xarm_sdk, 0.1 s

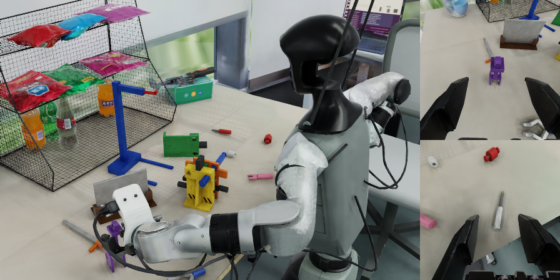R 113 -250 48, 69 -38 -62, -48 -88 0, 50. L 236 351 145, 80 -32 -50, -38 -93 0, 70. Camera -261 819 710, 48 -73 -49, -84 -55 0
right.set_servo_cartesian([113.3, -249.9, 47.9, 179.8, -52.0, -28.7])
right.set_gripper_position(515)
left.set_servo_cartesian([236.3, 350.6, 144.9, -179.9, -60.1, -22.2])
left.set_gripper_position(724)

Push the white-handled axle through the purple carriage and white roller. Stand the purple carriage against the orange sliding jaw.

right.set_servo_cartesian([104.8, -247.8, 45.3, 179.3, -49.8, -28.8])
right.set_gripper_position(518)
left.set_servo_cartesian([236.2, 350.6, 144.8, -179.8, -60.0, -22.3])
left.set_gripper_position(731)
